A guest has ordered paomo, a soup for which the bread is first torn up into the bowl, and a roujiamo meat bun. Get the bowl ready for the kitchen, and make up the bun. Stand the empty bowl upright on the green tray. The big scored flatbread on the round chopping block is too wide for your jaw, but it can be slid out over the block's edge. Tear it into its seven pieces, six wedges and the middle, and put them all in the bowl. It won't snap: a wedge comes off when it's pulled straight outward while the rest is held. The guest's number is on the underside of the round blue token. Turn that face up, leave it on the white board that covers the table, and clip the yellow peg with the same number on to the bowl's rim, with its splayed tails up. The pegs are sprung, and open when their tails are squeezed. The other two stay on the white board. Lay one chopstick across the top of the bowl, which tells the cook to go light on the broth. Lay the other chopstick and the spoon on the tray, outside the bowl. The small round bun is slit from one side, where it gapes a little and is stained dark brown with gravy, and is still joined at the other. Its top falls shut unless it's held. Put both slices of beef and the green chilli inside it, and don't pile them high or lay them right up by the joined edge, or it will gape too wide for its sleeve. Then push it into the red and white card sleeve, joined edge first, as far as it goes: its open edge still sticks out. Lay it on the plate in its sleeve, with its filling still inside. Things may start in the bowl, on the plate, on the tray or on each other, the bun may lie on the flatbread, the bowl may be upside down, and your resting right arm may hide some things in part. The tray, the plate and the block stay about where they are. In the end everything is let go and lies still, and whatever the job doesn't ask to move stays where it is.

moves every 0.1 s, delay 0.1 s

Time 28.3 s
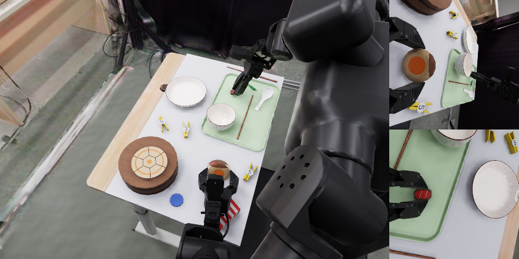C555 R547721460466594501504500600026e638637422 L522717361510549587599499489077e505633241

R491468462501479501500
R491469449500475500500
R490469445500474499500
R489476442500471499500
R489483440500469500500
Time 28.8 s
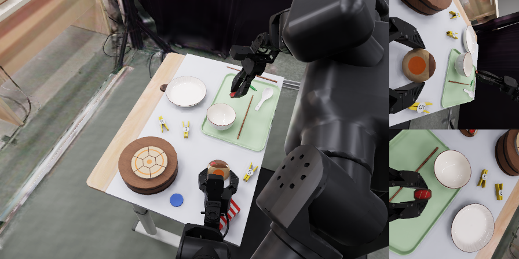C555 R542705439467594488466500594026e640627432 L522717361510549587599499489077e505633241

R490493437500469500500
R490499436500469500500
R488501436500469500500
R487502438501469500500
R487509440501469500500
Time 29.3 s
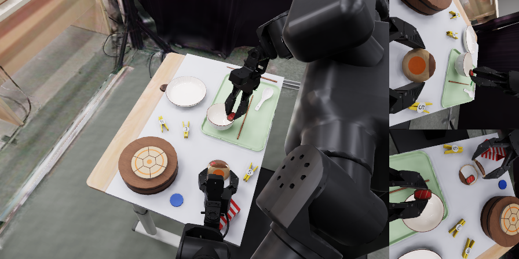C555 R536703407478594473422500563026e625621450 L522717361510549587599499489077e505633241

R486516441500469501500
R486524442500470501500
R487528444500472500500e448534487
R490525455500481500500
R492521466500488501500
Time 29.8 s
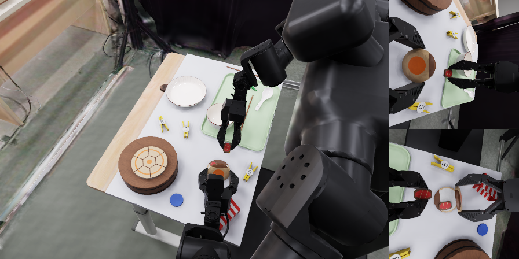C555 R530713379494594466402500519026e600633452 L522717361510549587599499489077e505633241

R497519473500494500500
R498518478
R499513484
R499509488
R499505495501500500514
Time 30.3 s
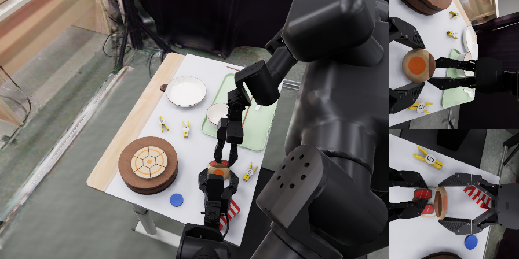C555 R528721368496594465401500511026e592641445 L522717361510549587599499489077e505633241

R500502499500500500510
R500501501500500500507
hold
hold
hold
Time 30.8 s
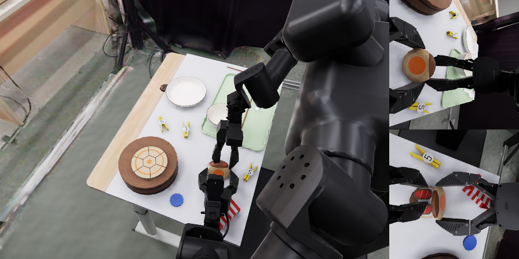C555 R528721367496594465401500511035e592641445 L522717361510549587599499489077e505633241

R502492510
R503482519
R504475535500499500500
R507473546500498501500
R511474557501494501500
R517474558501489500500
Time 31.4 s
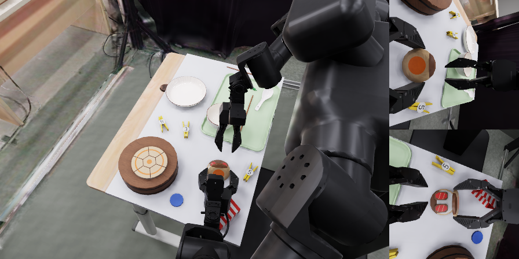C555 R532712382497594465400500508035e598628455 L522717361510549587599499489077e505633241

R520479563502488501496
R521485565502487501500
R524494567502487499495
R523499568502487499500
R524504567502487500500
